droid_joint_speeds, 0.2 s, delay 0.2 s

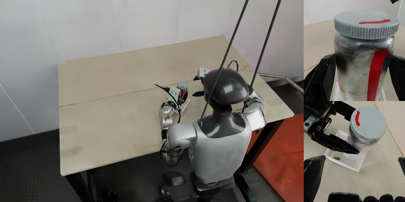R joints -53 -44 15 -30 17 72 55, 312 -44 174, 41 65 -64, 91 -35 22, 84. L joints -16 4 -3 -16 -2 23 -36, 344 8 124, 72 -69 -2, -69 -72 1, 54. Camera -409 336 944, 65 -15 -74, -22 -97 0

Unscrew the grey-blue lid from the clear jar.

[0.00, 0.00, 0.00, 0.00, 0.00, 0.00, 0.00, 0.01, -0.01, -0.03, 0.02, 0.69, 0.03, -0.68, -0.01, 0.85]
